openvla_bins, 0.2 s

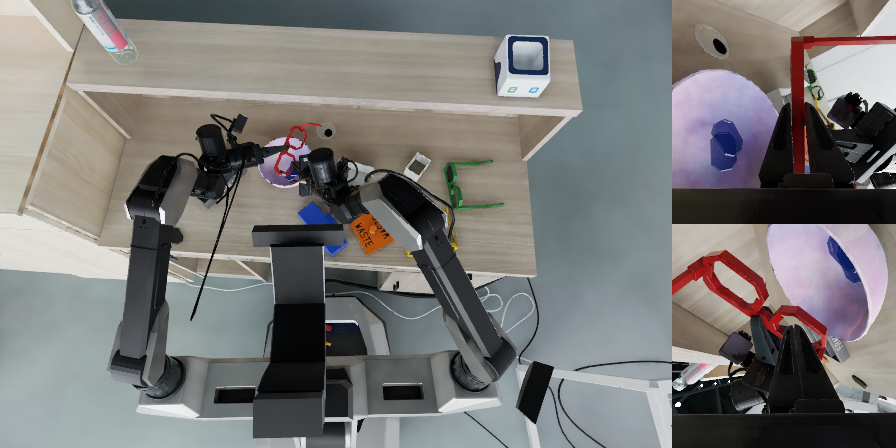R -103 -153 969, -53 -48 70, -5 84 54, 0. L -140 -198 977, 92 -29 27, 32 16 -93, 10. Camera 1002, -1 -30 -95

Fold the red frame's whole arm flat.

151 120 104 136 111 137 0 126 147 111 90 135 137 0
